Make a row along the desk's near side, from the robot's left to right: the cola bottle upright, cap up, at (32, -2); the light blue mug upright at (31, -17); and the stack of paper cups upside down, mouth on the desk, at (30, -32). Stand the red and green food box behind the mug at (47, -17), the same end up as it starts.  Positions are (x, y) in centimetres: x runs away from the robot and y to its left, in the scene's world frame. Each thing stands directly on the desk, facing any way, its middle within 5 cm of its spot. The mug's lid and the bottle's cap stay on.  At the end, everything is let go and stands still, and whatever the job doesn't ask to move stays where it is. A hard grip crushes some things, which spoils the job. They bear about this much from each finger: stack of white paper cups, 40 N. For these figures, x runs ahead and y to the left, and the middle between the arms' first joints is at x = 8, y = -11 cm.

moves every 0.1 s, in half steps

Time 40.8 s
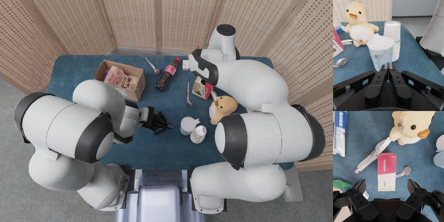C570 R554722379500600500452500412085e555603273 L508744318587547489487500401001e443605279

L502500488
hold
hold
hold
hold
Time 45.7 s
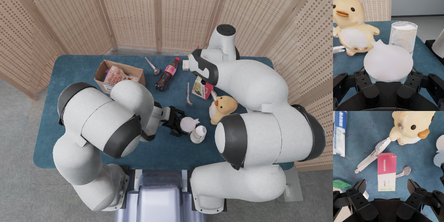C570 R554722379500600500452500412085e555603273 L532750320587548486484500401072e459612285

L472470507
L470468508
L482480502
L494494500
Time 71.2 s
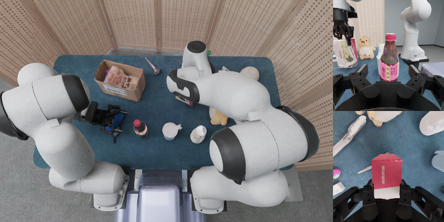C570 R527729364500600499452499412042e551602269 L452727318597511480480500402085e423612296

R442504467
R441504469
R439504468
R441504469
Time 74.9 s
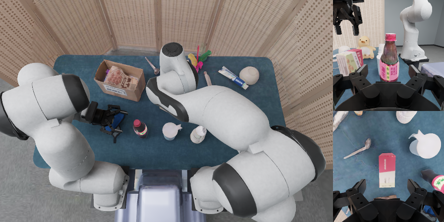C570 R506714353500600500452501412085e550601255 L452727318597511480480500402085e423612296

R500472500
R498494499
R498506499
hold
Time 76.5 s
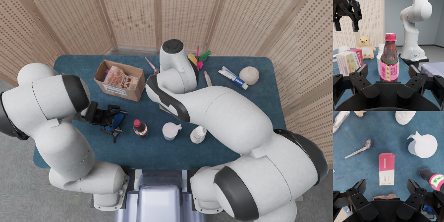C570 R505712353500600500452500412085e551601253 L452727318597511480480500402085e423612296

done
